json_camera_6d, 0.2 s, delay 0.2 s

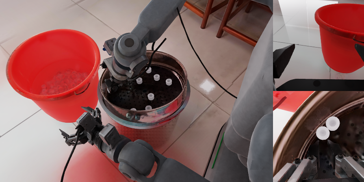R -94 1 949, -25 41 88, 80 -43 42, 17. L -222 91 810, -76 -31 57, 60 -68 42, 101. Camera 1078, 0 -57 -82
{"right": {"position": [-0.094, 0.001, 0.949], "rotation": [-0.547, -0.808, 0.221, 0.800, -0.426, 0.423], "gripper": 0.017}, "left": {"position": [-0.222, 0.091, 0.810], "rotation": [-0.259, -0.663, -0.702, 0.599, -0.680, 0.422], "gripper": 0.101}}

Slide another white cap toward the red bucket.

{"right": {"position": [-0.073, 0.002, 0.907], "rotation": [-0.517, -0.811, 0.274, 0.811, -0.361, 0.460], "gripper": 0.018}, "left": {"position": [-0.222, 0.091, 0.810], "rotation": [-0.259, -0.663, -0.702, 0.599, -0.680, 0.422], "gripper": 0.101}}
